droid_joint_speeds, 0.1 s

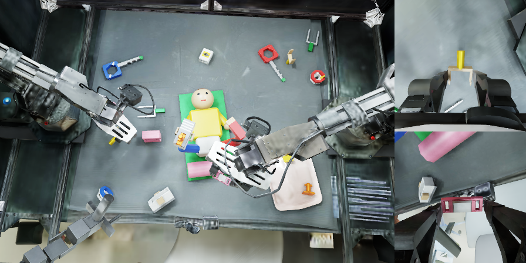R joints 24 9 -1 0 66 141, -199 -44 184, -10 24 -97, -43 -88 -17, 46. L joints -17 -16 52 1 52 -74, -67 267 55, 0 -1 -100, 56 83 -1, 38. Camera -292 25 909, 28 0 -96, 5 -100 1

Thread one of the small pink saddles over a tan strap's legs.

[-0.23, -0.13, -0.04, 0.00, 0.00, -0.37, 0.98, 0.00, -0.01, 0.00, 0.00, 0.01, 0.00, 1.00]
